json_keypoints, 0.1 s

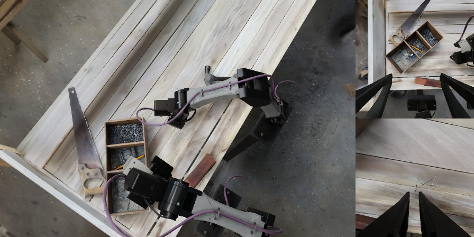R 333 2 47, 6 4 -100, 18 -98 -3, 17. L 277 270 314, 48 -1 -88, -1 -100 0, 90. Camera 162 256 1169, 15 -22 -96, -84 -55 0
{"right": {"points": [325.7, -3.7, 166.9, 329.3, 19.7, 47.8, 336.0, -16.5, 46.6]}, "left": {"points": [219.7, 271.0, 419.8, 276.6, 215.3, 314.6, 277.6, 324.9, 314.2]}}

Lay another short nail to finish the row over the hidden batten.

{"right": {"points": [323.3, -4.9, 162.7, 326.1, 18.4, 43.5, 330.0, -19.1, 42.2]}, "left": {"points": [219.6, 271.0, 419.9, 276.5, 215.3, 314.7, 277.6, 324.9, 314.3]}}
